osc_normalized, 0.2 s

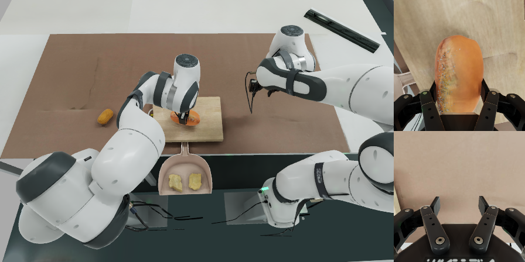R 393 -322 125, 0 -1 -100, 1 -100 1, 68. L 305 18 88, 0 2 -100, 96 -28 0, 67. Camera -168 -1 920, 43 -3 -90, -2 -100 2

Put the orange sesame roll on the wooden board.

[0.000, 0.000, 0.000, 0.000, 0.000, 0.000, -0.55, -0.002, 0.002, -0.023, -0.002, -0.001, -0.006, 0.39]
